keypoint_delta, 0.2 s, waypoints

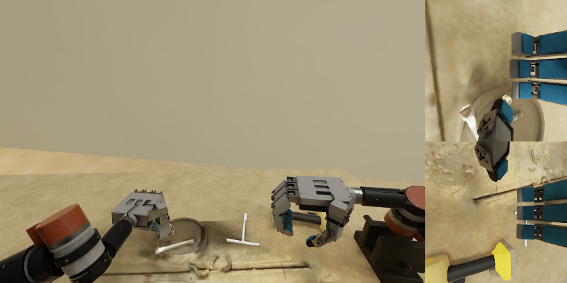R 235 427 423, 0 100 0, 66 0 -75, 31, tips -99 -65 136, -97 -108 134, -71 -124 130, -45 -139 126. L -171 506 514, 0 100 -3, -45 3 89, 6, tips -99 75 129, -84 92 118, -55 99 108, -29 112 98. Base. Camera 547, 0 35 94, 100 0 0

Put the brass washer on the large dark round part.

R501499500496501504502501497t500499499i500501500m500501500r500501500 L506500504502500496498500504t500501499i499502501m500500500r500500499 B500500500
